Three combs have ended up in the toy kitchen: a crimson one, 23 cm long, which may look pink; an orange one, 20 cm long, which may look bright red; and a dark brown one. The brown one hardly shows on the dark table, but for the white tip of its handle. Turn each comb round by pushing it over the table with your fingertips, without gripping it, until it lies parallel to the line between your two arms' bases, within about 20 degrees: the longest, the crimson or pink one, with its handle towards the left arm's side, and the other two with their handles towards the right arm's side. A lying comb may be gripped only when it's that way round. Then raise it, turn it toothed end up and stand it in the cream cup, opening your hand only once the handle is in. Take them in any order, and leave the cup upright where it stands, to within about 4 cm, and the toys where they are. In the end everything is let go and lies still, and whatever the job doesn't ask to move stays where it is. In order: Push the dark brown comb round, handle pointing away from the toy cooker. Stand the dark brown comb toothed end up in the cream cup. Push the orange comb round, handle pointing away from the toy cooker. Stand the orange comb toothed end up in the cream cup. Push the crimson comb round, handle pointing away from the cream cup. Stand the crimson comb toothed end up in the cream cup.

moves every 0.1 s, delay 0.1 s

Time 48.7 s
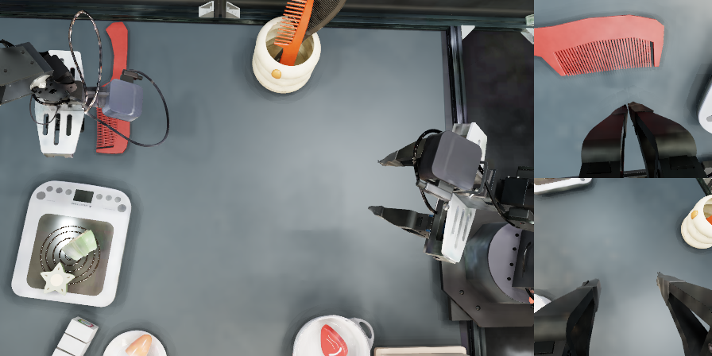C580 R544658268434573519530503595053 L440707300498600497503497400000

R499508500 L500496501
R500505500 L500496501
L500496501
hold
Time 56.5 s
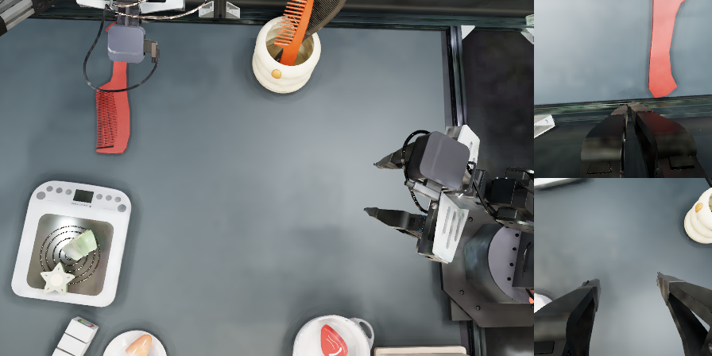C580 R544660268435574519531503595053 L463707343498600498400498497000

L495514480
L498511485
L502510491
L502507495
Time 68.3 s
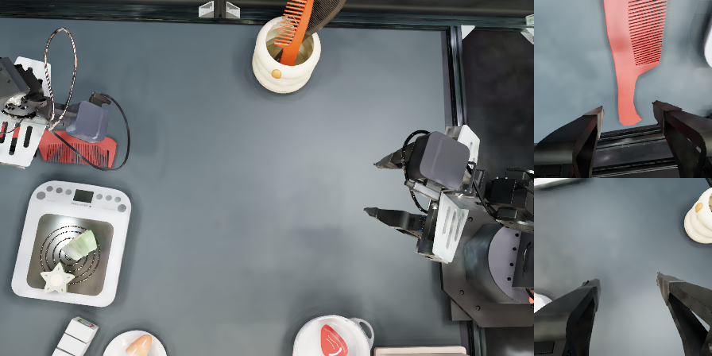C580 R544660268435574519531503595053 L423705297478598501490499401048

L497522499
L494528496
L495526496
L495521497
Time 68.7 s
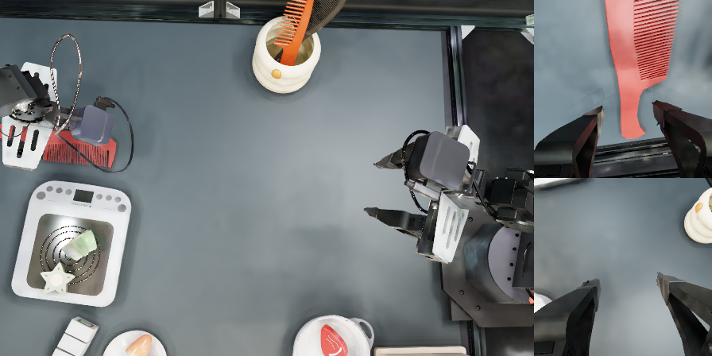C580 R544660268435574519531503595053 L423712297479598502489500401048

L495513497498500502494
L495507497498499501494
L494504497
L495503498
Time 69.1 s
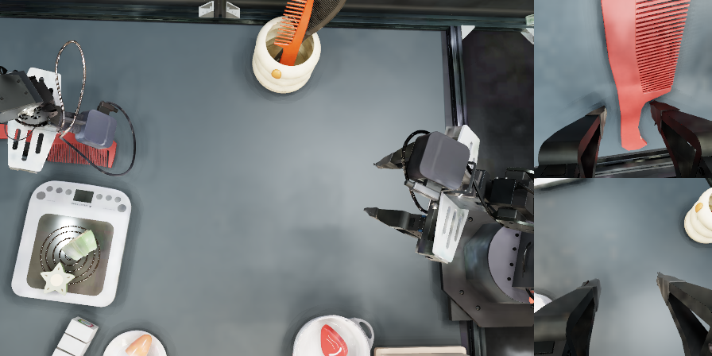C580 R544660268435574519531503595053 L423715297479598501489499401043

L494503498
L495503498
L494503498499499501460
L495503498499499501460
L494503497499499501472
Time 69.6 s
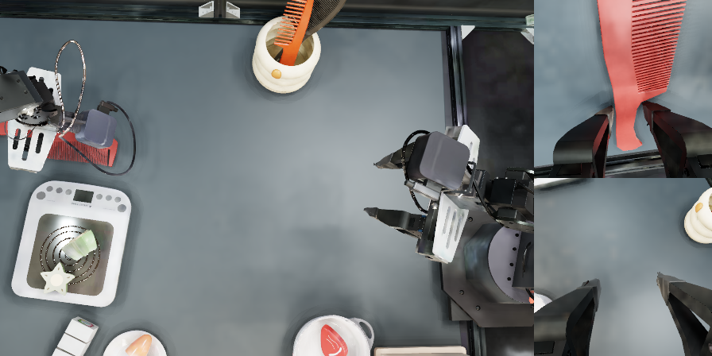C580 R544660268435574519531503595053 L423715297479598501489499401028

L494502497499499501473
L496502498499500501473
L496502498499500501473
L495502498
L496502498
L496502498
L496502498
L496502498
L496502498
L496502498
L496502498
L496502498
L496502498
L496502498
L496502498
L496502498
L496495498
L496489498
L504477496503501497490
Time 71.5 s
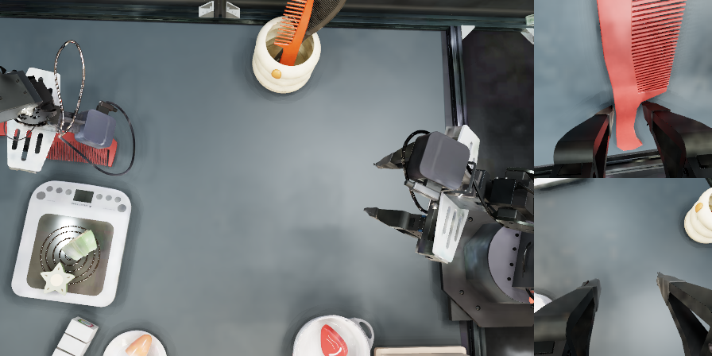C580 R544660268435574519531503595053 L422715296478597500490497401028

L515467497509503492490
L534460493516500485490
L549456489521497481490
L562456491523491476490
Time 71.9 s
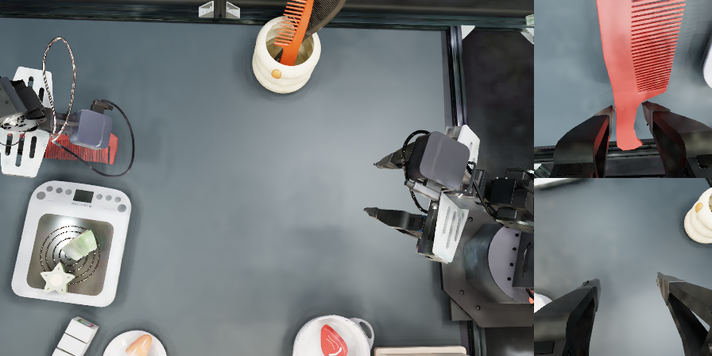C580 R544660268435574519531503595053 L430704295490598514495514401028

L568456493521487473490
L572457499517483470490
L576454504515481467490
L577453509511480466490
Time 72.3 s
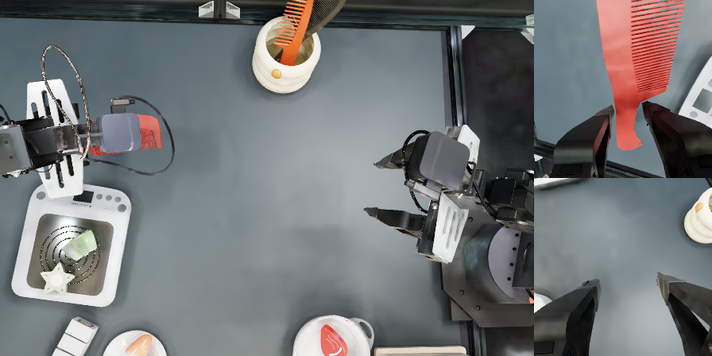C580 R544660268435574519531503595053 L452692294514592536527531409028

L576455511507480467490
L576456516504481468490
L575457518503482469490
L574456523503485471490
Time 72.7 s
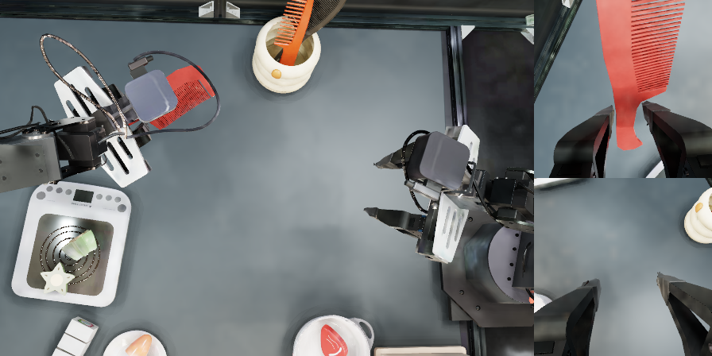C580 R544660268435574519531503595053 L476679301534581548562519424028

L573456525503488473490
L571457529504492477490
L569457533505494480490
L566459538506495483490
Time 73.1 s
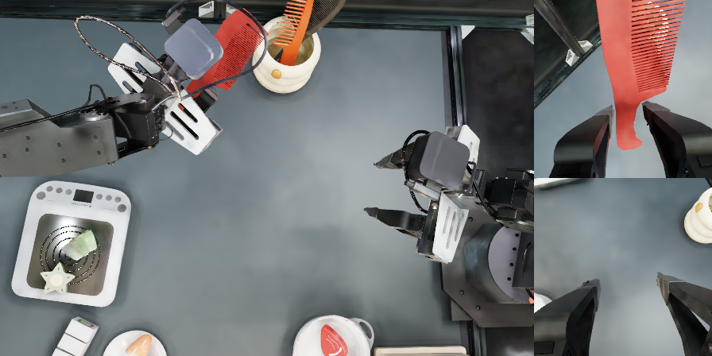C580 R544660268435574519531503595053 L496670309545571555574504433028

L562460544506495485490
L557464550507495486490
L552468553507495487490
L542478548507496489490
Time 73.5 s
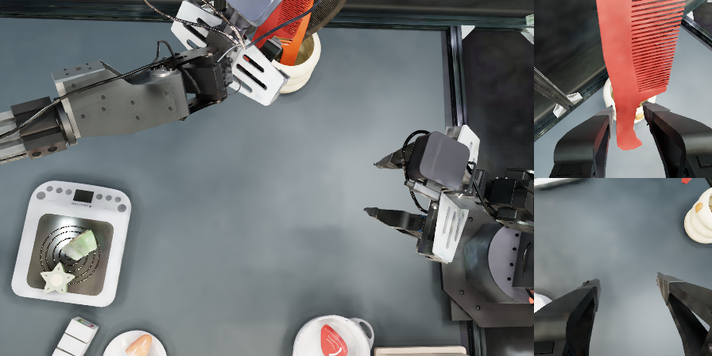C580 R544660268435574519531503595053 L518662327551560562580495440028

L534486542506496491490
L523490528505498494490
L516490517504499496490
L511483507503500496490
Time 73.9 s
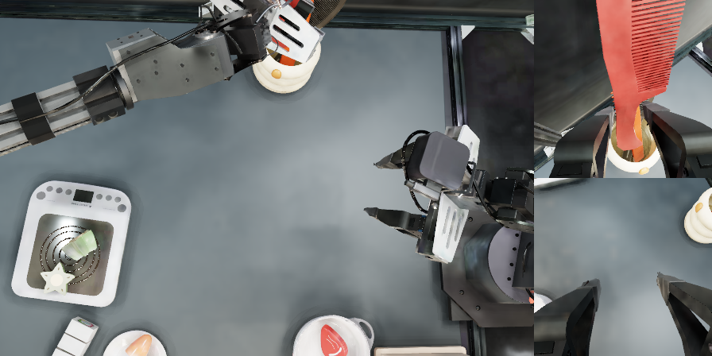C580 R544660268435574519531503595053 L526666339550556566582493443028

L508479501503501496490
L506477499503501496490
L504477499503501497490
L505477499503501497490
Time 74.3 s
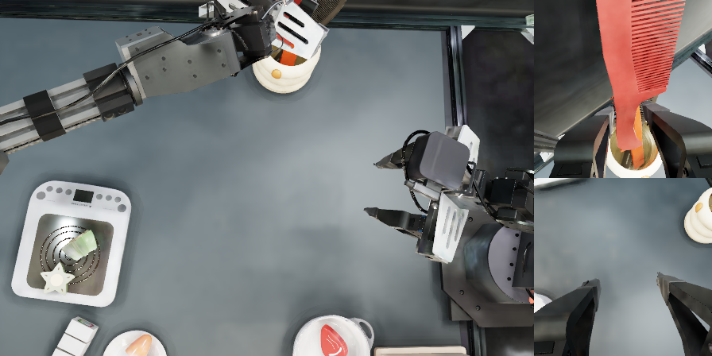C580 R544660268435574519531503595053 L527667340550556566582492444028

L505476499504502497490
L504482498503501497490
L502486498502501498490
L501487498
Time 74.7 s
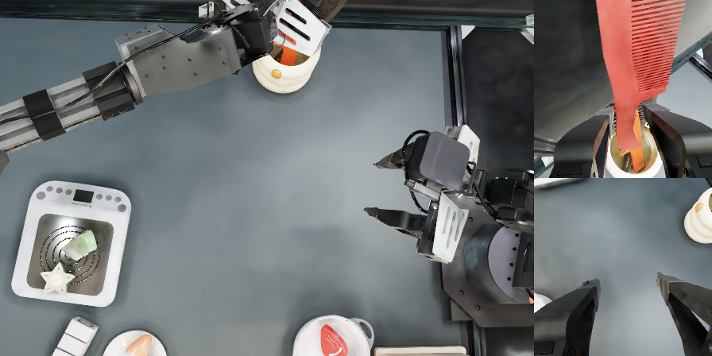C580 R544660268435574519531503595053 L527664340551554567582493443028

L501489498
L501490498
L501492498
L501496498
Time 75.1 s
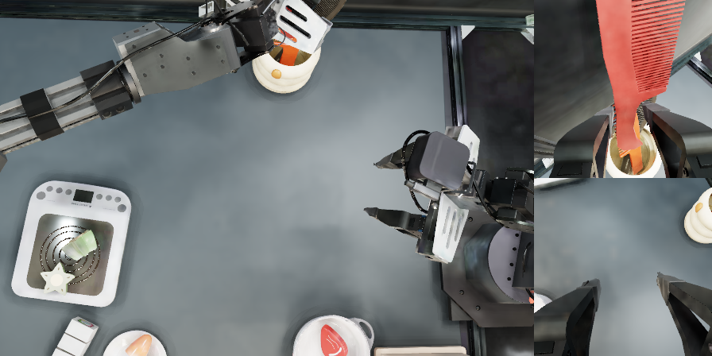C580 R544660268435574519531503595053 L527662341552553567582492443028

L500499498
L500500498
hold
hold
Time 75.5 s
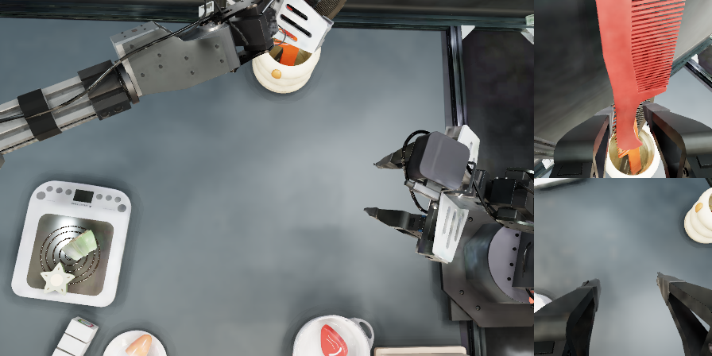C580 R544660268435574519531503595053 L528660340552553567582492443028

L500502500
L500502500
hold
L500502500
L500503500
L500503500
L500502500
hold
hold
L500503500
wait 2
L499507498
L498514495501500501490
L496523491
L495528488
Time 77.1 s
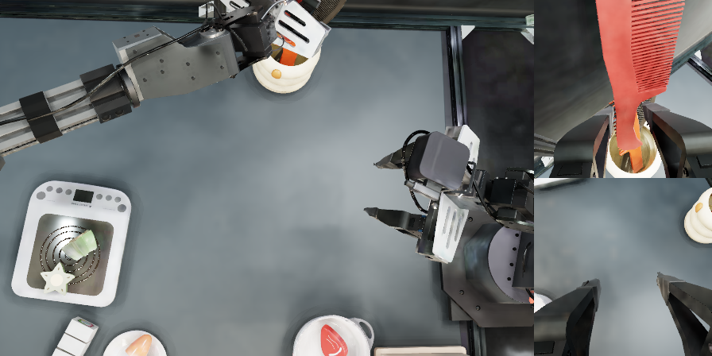C580 R544660268435574519531503595053 L527666339551553567582493443028

L494529488
L494529488
L494524492
L495518493
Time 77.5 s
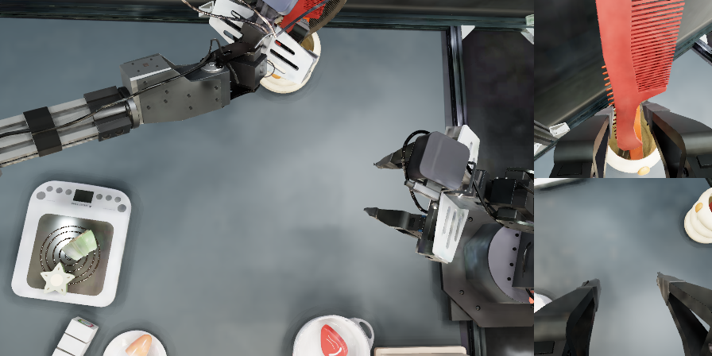C580 R544660268435574519531503595053 L525677335551553567582493443028

L496514495
L496512496
L498506497
L498503499
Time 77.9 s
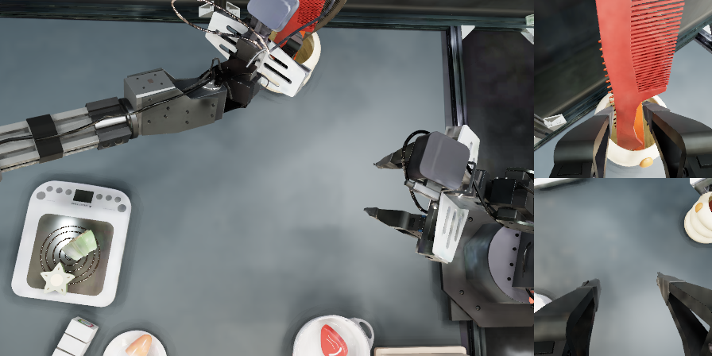C580 R544660268435574519531503595053 L524681333552552568582493443028

L498501500
hold
L498500501
hold
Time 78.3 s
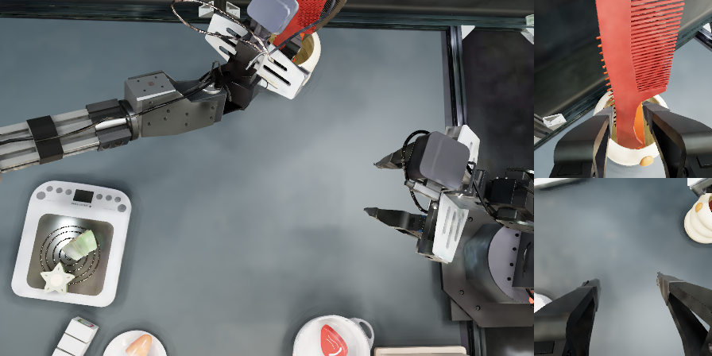C580 R544660268435574519531503595053 L524682333552552568582493442028

hold
hold
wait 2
L500498501500500500514
L500498501501500501514
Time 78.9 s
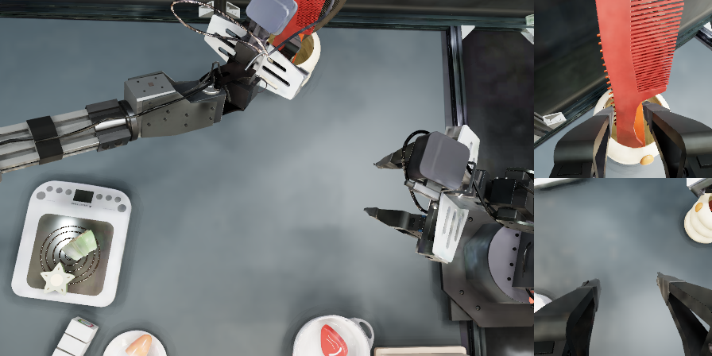C580 R544660268435574519531503595053 L524682333552553568582493443028

L499499502500500501512
L500498502
L501498500
L501497501
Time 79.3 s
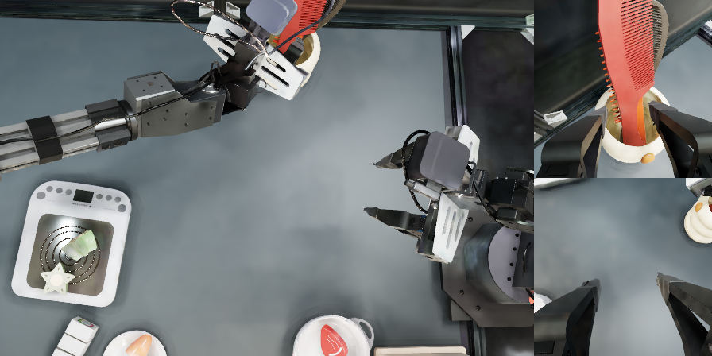C580 R544660268435574519531503595053 L523683333551553567582494443040

hold
L498494497
L494491492
L488486484
L483487477
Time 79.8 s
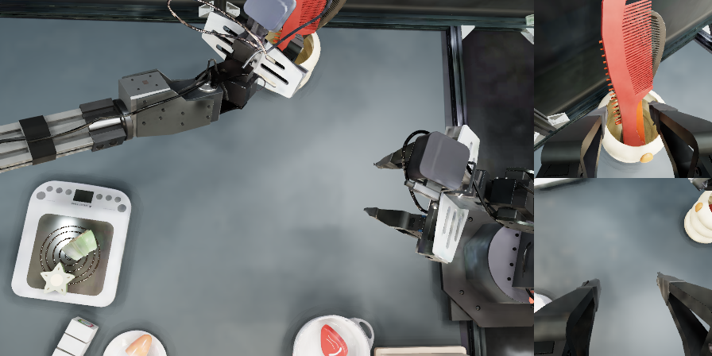C580 R544660268435574519531503595053 L522678332552552568582493443040

L486488477500501501513
L488490482500500501513
L492498489500500501507
L495505494
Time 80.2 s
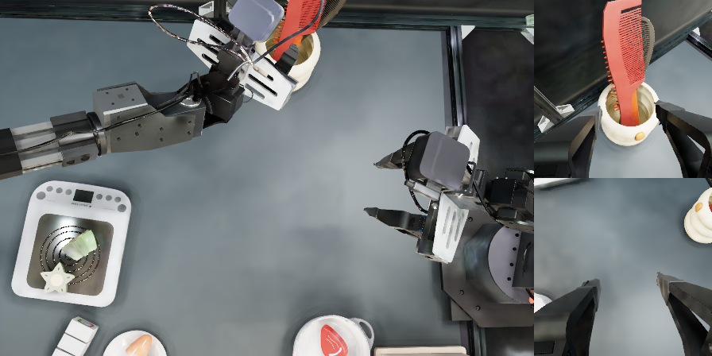C580 R544660268435574519531503595053 L518672326552551568582493443053

L497508497
L499509497
L499508497
L499508498
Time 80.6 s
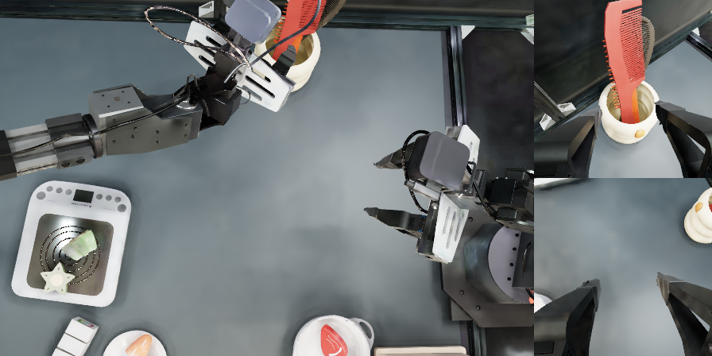C580 R544660268435574519531503595053 L518672326552551568582493443053

L499506498
L499505499
L500504500
hold
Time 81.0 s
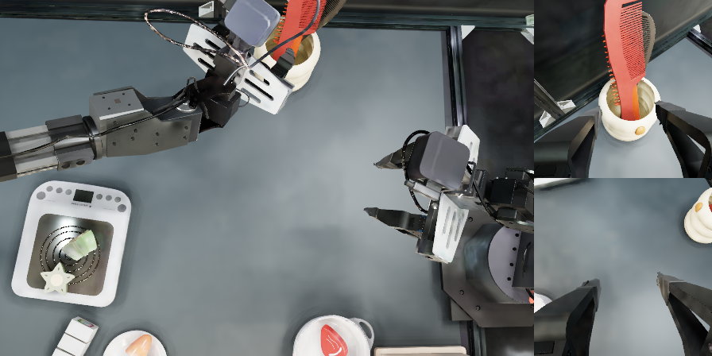C580 R544660268435574519531503595053 L517673325552552568582494443053

hold
hold
hold
hold
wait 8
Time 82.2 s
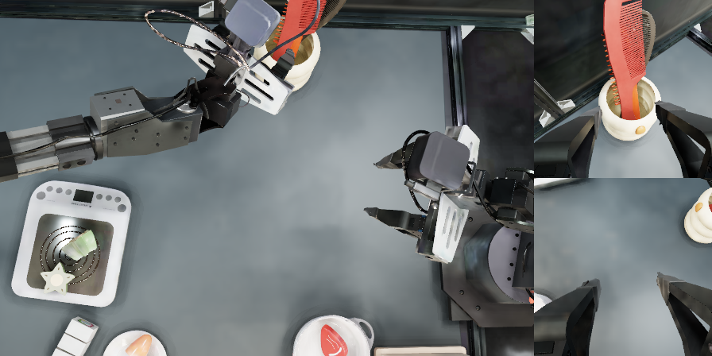C580 R544660268435574519531503595053 L517673325552552568582494443053

hold
hold
hold
hold
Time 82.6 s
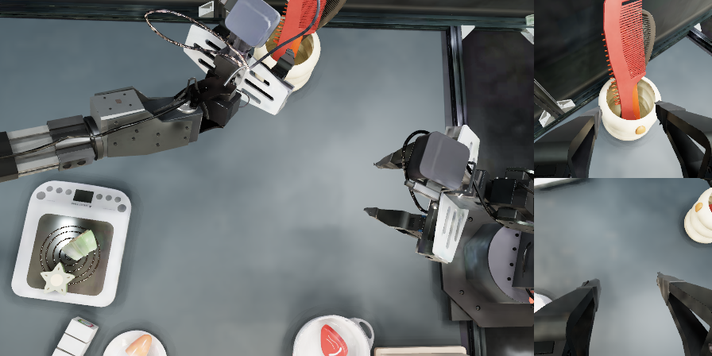C580 R544660268435574519531503595053 L517674325552552568582494443053

hold
hold
hold
hold
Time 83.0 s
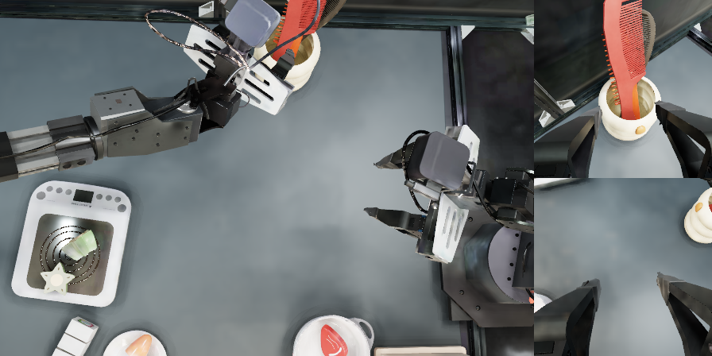C580 R544660268435574519531503595053 L517674325552552568582494442053

hold
hold
hold
hold
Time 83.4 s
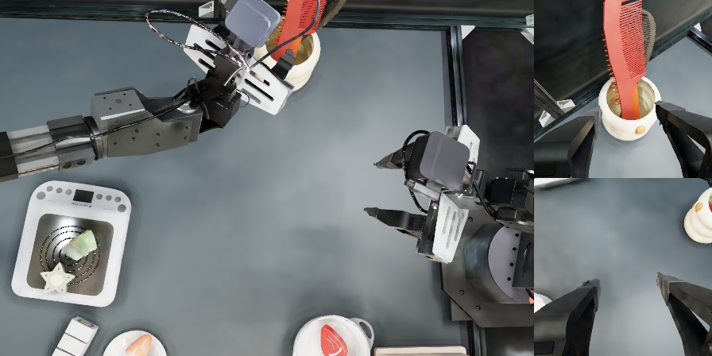C580 R544660268435574519531503595053 L517674325552552568582494442053

done
